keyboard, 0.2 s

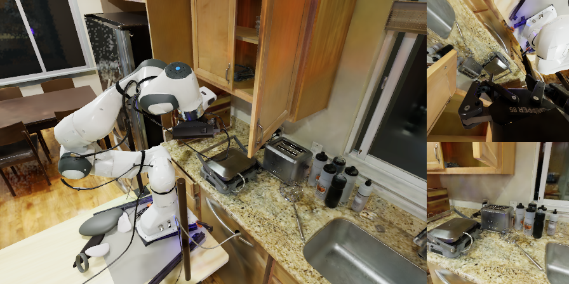R -44 497 798, 15 89 43, -99 11 11, 84. Camera 1060, 0 55 84, 100 0 0

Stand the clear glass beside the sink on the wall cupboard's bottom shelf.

> a7 f3 w18 k2 e3
